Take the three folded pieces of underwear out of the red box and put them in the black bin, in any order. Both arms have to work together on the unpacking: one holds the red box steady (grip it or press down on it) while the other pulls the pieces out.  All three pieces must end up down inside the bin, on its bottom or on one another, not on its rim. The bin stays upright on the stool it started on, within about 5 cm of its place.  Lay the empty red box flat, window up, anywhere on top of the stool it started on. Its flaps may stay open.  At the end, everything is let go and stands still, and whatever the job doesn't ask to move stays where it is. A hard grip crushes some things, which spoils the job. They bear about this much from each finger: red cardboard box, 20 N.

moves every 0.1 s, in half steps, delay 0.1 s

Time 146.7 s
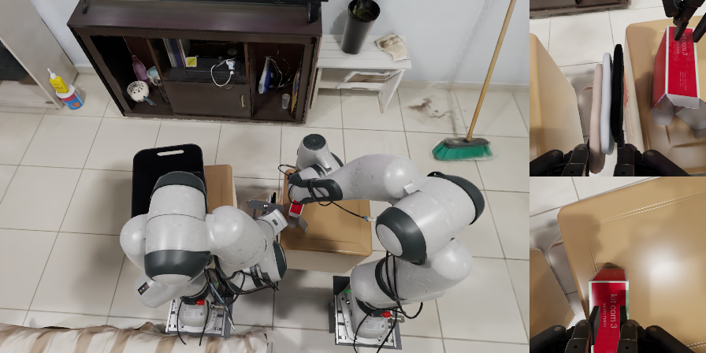C562 R533789385501600502594500465026e577648303 L496786353509586550598501481025e452647300

R497470492 L486488492489502500490
R497470492 L490490487489502500490
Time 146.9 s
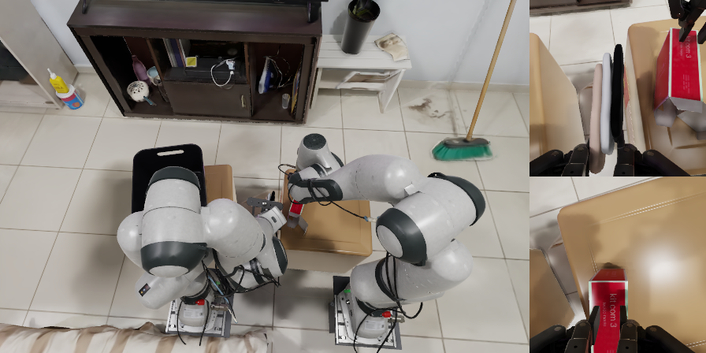C562 R533788385501600502594500465026e577647303 L495786355509586550598501481025e450647302

R497468492 L494492483491502501490
R495466492 L497494480491504501490
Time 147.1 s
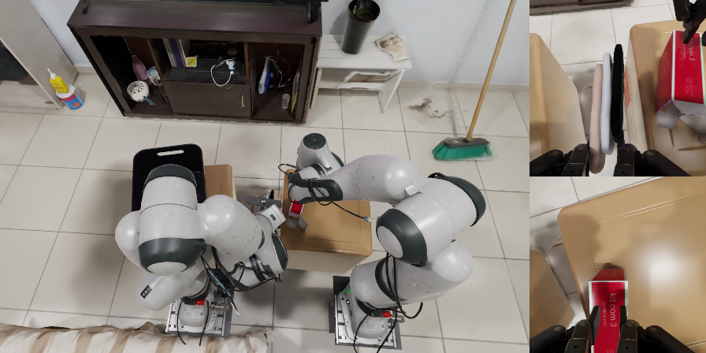C562 R533788385501600502594500465026e577647303 L495785355509587549598500482025e449647303

R495466492495496502540 L498494478494504500490
R495466492495496502540 L496496477494504500490
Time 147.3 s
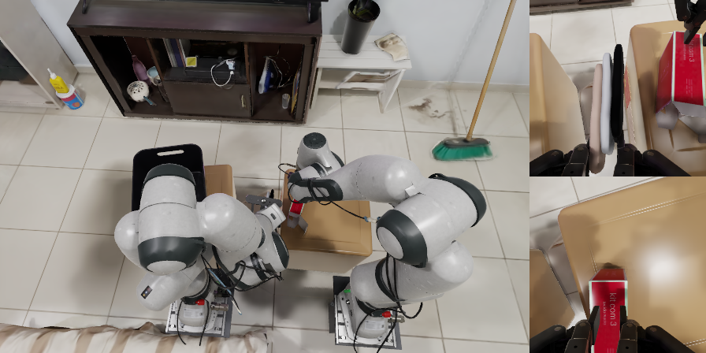C562 R533787385501600502594500465028e577647302 L495785356509587549598500482025e449647303

R495470492495496502540 L494498476494504500490
R495472492495496502536 L495498481493504502490e475498510
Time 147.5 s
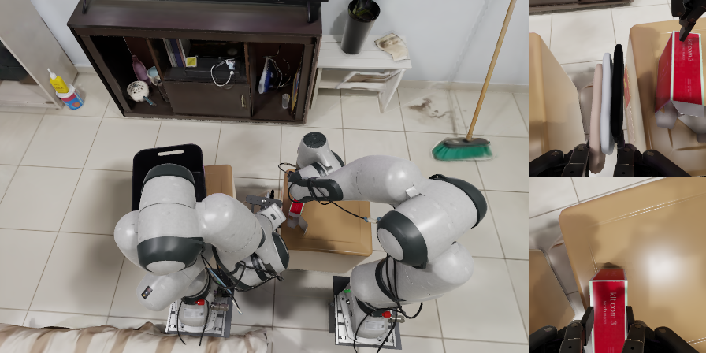C562 R533786385501600502594500465044e577647302 L495785355509587548598500482025e448647303

R495476490495496502527 L494498487496504500490e480498507
R495476490495496502517 L496498494
